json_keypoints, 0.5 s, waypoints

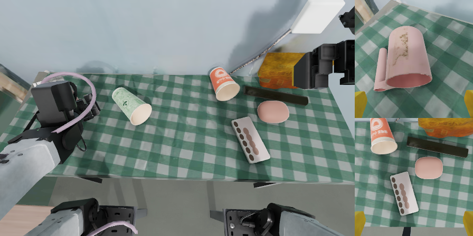R 268 -273 300, 46 0 -89, 1 -100 0, 94. L 307 347 104, 63 52 -57, 56 -82 -13, 94. Camera 46 5 549, 46 2 -89, 3 -100 0
{"right": {"points": [213.4, -273.0, 406.4, 267.6, -215.7, 299.5, 268.8, -329.6, 299.7]}, "left": {"points": [230.9, 284.1, 173.0, 338.5, 299.8, 96.7, 275.1, 393.3, 111.7]}}

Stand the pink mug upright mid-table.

{"left": {"points": [232.2, 285.3, 147.1, 341.3, 312.4, 76.1, 269.7, 399.9, 91.2]}}
